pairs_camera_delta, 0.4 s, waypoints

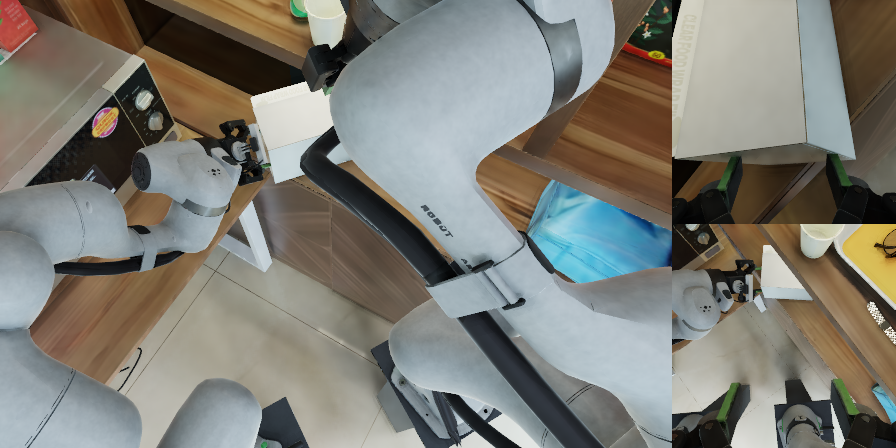R 25 -179 566, -17 3 98, 90 -40 17, 74. L -175 -177 1130, 50 -25 83, 29 95 11, 73. Camera 1037, 0 -43 -90

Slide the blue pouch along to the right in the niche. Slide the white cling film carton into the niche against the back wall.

R: position x=+0 y=+1 z=-1 rotation rx=-0.1 ry=-0.5 rz=+0.0 grip=+1 | L: position x=+31 y=-8 z=-5 rotation rx=+0.9 ry=-0.8 rz=-0.9
